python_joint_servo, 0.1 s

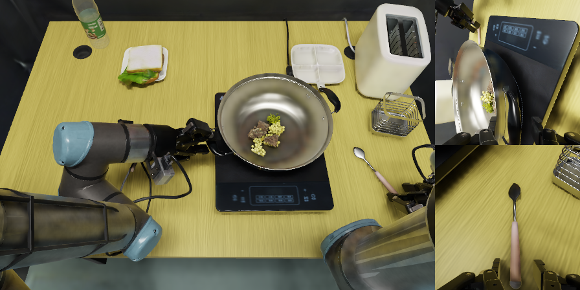R joints 19 -97 153 -141 -63 79, 320 -452 25, 40 22 -89, 49 -87 0, 46. L joints 52 -73 146 -214 -114 -72, 406 21 130, 32 -75 -58, -23 53 -82, 46. Camera 66 0 758, 47 0 -88, 0 -100 0
right.servo_j([0.334, -1.692, 2.674, -2.467, -1.105, 1.377])
right.gripper.move(0.046)
left.servo_j([0.911, -1.275, 2.543, -3.732, -1.981, -1.259])
left.gripper.move(0.046)

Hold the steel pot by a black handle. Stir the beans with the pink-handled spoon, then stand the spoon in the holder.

right.servo_j([0.340, -1.673, 2.678, -2.489, -1.105, 1.382])
left.servo_j([0.909, -1.268, 2.540, -3.736, -1.980, -1.260])
